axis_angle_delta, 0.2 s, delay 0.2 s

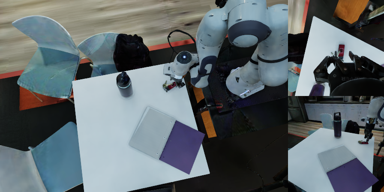R 343 -121 54, -1 1 -100, -38 92 1, 54. Camera 633 247 1244, -6 -26 -96, -97 23 0

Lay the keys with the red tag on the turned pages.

position: -1.0 -0.1 -0.5; rotation: -0.12 -0.74 -0.66 1.2; gripper: 5.4
